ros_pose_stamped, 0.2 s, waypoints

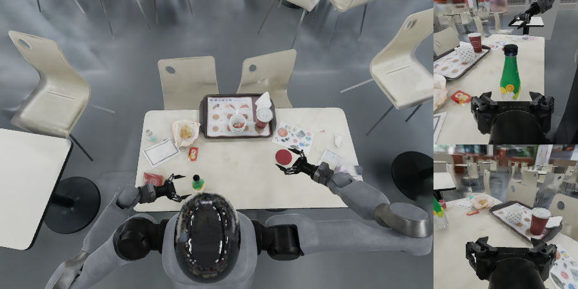R 381 -331 176, 57 67 -47, 76 -64 0, 101. L 242 120 121, 30 -79 -53, -94 -35 -1, 92. Camera -18 -14 1363, 36 0 -93, 1 -100 1
right_pose: {position: {x: 0.3810, y: -0.3313, z: 0.1758}, orientation: {x: -0.777, y: -0.362, z: -0.467, w: 0.217}}
right_gripper: {position: 0.1011}
left_pose: {position: {x: 0.2425, y: 0.1198, z: 0.1214}, orientation: {x: 0.718, y: -0.499, z: 0.401, w: 0.275}}
left_gripper: {position: 0.0921}

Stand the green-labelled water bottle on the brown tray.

right_pose: {position: {x: 0.3811, y: -0.3310, z: 0.1759}, orientation: {x: -0.777, y: -0.362, z: -0.467, w: 0.217}}
right_gripper: {position: 0.1018}
left_pose: {position: {x: 0.2501, y: 0.0977, z: 0.1074}, orientation: {x: 0.718, y: -0.499, z: 0.400, w: 0.276}}
left_gripper: {position: 0.0922}
